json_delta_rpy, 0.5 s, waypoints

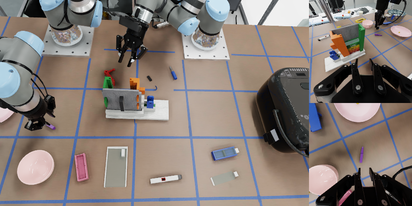R 512 -332 96, -9 -2 -100, -92 39 8, 32. L 283 -49 165, 63 -36 -69, -50 -87 0, 41. Camera 826 17 823, -47 7 -88, 2 100 7

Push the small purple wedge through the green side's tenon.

{"right": {"position": {"x": 3.5, "y": -17.3, "z": -21.7}, "rotation": {"roll": -0.7, "pitch": -2.5, "yaw": -8.1}}, "left": {"position": {"x": -0.2, "y": -0.6, "z": 0.5}, "rotation": {"roll": -0.1, "pitch": 0.0, "yaw": 0.1}, "grip": 0.47}}
